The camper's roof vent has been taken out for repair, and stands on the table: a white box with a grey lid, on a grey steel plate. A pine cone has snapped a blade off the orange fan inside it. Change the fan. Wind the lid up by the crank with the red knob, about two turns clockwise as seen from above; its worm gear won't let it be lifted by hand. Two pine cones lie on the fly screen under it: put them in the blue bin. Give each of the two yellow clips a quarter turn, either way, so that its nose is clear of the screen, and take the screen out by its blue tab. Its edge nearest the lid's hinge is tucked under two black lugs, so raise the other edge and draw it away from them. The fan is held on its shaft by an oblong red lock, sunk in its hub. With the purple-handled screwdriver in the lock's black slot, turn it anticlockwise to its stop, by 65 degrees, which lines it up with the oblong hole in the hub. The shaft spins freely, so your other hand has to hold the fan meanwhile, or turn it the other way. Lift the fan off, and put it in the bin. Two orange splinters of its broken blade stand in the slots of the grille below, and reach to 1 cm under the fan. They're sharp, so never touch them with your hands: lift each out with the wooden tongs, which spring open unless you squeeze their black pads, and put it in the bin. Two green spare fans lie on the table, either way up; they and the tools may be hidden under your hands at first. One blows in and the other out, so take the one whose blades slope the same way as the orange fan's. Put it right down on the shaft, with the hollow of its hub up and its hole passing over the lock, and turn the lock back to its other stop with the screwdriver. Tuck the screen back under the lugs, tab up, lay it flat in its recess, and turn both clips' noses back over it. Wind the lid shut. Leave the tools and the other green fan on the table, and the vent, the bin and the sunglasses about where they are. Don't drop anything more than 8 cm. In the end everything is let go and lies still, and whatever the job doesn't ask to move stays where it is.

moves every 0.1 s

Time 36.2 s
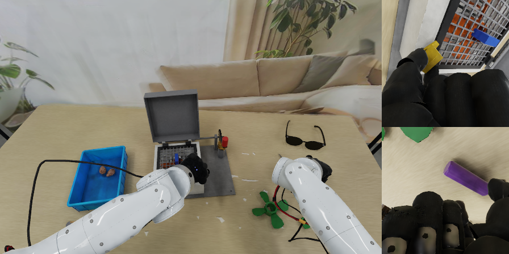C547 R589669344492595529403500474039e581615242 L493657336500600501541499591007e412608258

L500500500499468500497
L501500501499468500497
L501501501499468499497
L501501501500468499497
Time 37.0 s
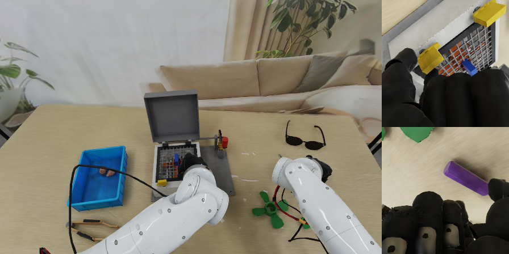C547 R589669344492595529403500474039e581615242 L493657336500600500484499599026e432613257

hold
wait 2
L498482502
L496464505500501499500
L483469527502503496514
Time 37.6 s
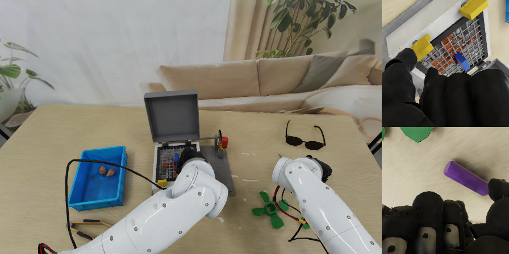C547 R589669344492595529403500474039e581615242 L492649338501600499486501599029e430612259

L469486543502505495514e477494507
L457494550502505495519
L458495550502505495514
L472496531501502498506
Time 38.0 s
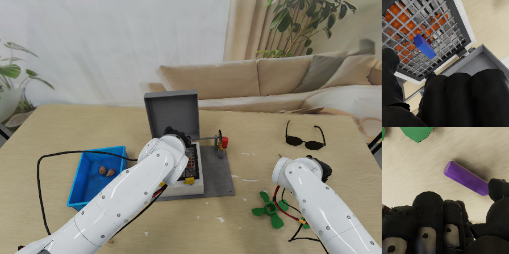C547 R589669344492595529403500474039e581615242 L479646356508600501494500600050e422610263

L488498511
hold
hold
hold
L500515501
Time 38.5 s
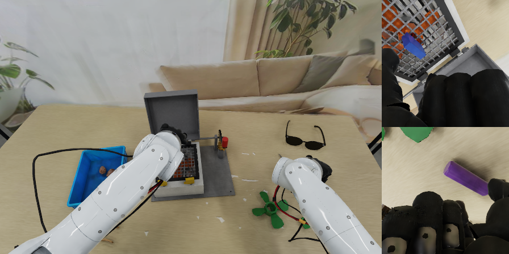C547 R589669344492595529403500474039e581615242 L477646358509600501494499600050e421609263

L500530501501501500500
L499533498
L499527497
L500513499500500500467
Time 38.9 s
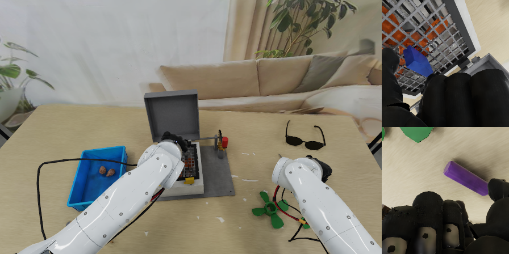C547 R589669344492595529403500474039e581615242 L477656358509600502495499600042e422610262

L500505498500500500467
L500501499500500500490
L500501499500500500492
L500501499500500500492
L500501499500500500492
L500496501493500500490
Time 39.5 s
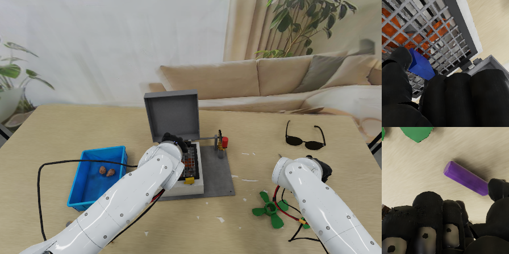C547 R589669344492595529403500474039e581615242 L477657358509600500495500600031e423610262

L500492502486500499490
L499488506484499499490
L499487508485499499490
L499487507488499499490
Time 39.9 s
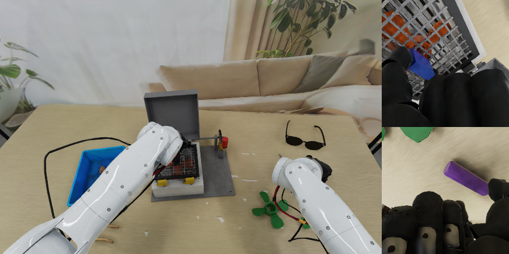C547 R589669344492595529403500474039e581615242 L477654359510597478495523597031e426606270

L499489504490500499490
L499490498495500500490
L500488494
L501476491
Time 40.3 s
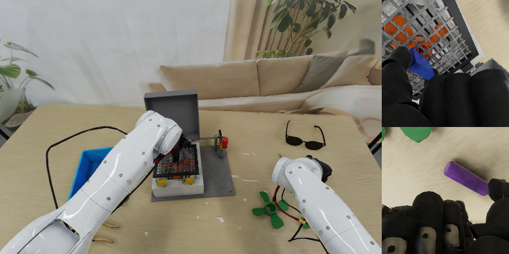C547 R589669344492595529403500474039e581615242 L477649357510595471495529595031e427604273

L501465490
L501474496
L501488502
L499498501
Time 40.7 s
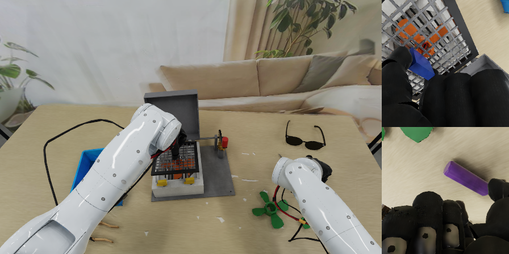C547 R589669344492595529403500474039e581615242 L478642355510595472495529596031e426604273

L499499501
L499499501
L499499501
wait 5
R502509499500498500500 L499495476503500500490
R504519499500496500500 L498490451505500500490
R504522497 L502489437505501500490
R502518497e477512493 L503488436505502499490
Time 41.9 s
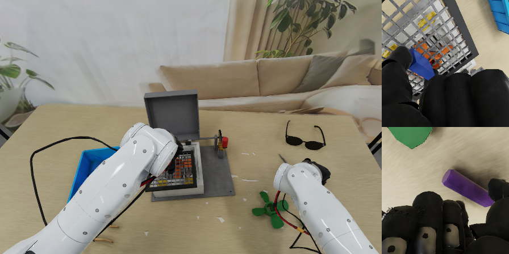C547 R590674345492595529405501470039e578616240 L475638337510597478493522597031e418609261

R500509499499500500466e475512494 L503494439505502499490
R499506497499501501466 L501501441505501500490
R501503497500501501489 L502513448505501500490
R501502498500500500493 L502521454504501499490
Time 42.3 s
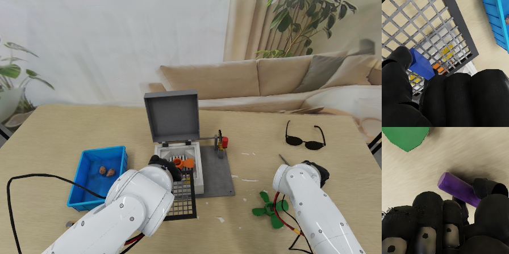C547 R590676345492595530404501470018e572619239 L474640317510599487493514599031e409611245

R500502498499500500493e483506496 L501534462504501500490
R500502498499500500493e480507496 L500543469504501500490
R499483498 L499553472503501501490
R500462498 L498558474504501501490
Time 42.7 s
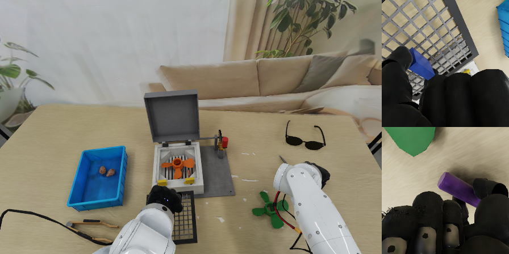C547 R590675343490596527404498471018e570620238 L474653308510599494493507600031e404611233

R502466503 L499552480
R503485504e485505498 L498544486
R502497501e478507498 L499529495
R502498500 L501521497
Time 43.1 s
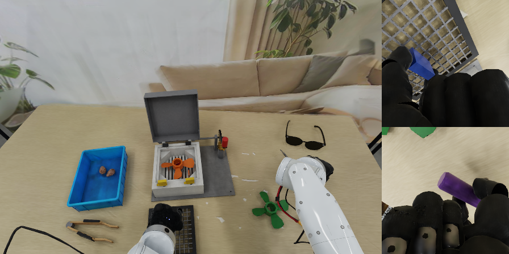C547 R589667344490595529405499470018e568621238 L473672303509599496494505600031e404610227

R504498500 L502510498500500500526e506502494
R504497500 L502504498500500500526e504502494
R502498500 L502501498500500500516
L501500498
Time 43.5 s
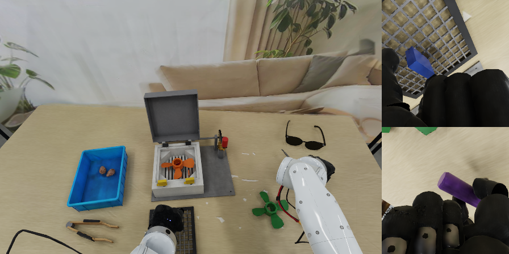C547 R590666344491595529404500470018e567621237 L473673303509600496494504600051e405611226

L502501498
L502501498
L501500499
L501488499
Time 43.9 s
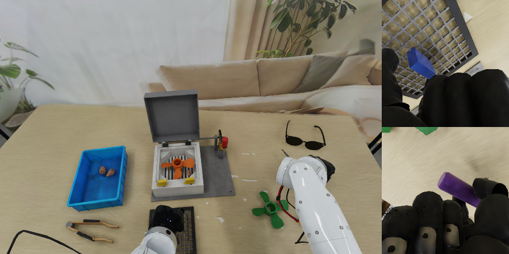C547 R590666344492595529404500470018e567621237 L473673302509600496494505600051e405611226

L501475499
Re490503499 L501468501
Re489503499 L500467502
L500479503
